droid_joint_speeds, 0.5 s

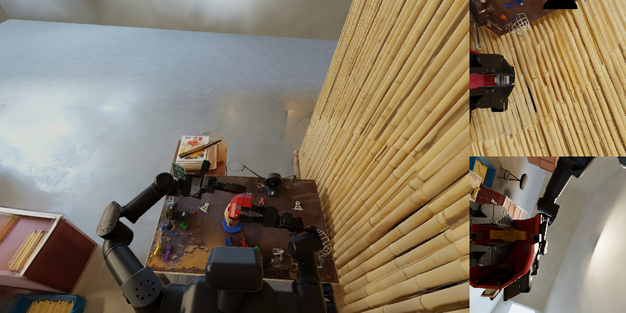R joints 0 -22 -1 -137 -27 20 64, 348 -3 408, 11 99 8, 94 -13 33, 26. L joints -79 51 -70 -93 150 54 -8, 427 -32 440, -9 -99 -7, -33 -4 94, 17. Camera -99 -3 1261, 66 1 -75, 5 -100 2

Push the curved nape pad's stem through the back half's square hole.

[-0.02, 0.01, 0.05, 0.00, 0.03, 0.01, -0.03, 1.00, 0.00, 0.00, 0.00, 0.00, 0.00, 0.00, 0.00, 1.00]
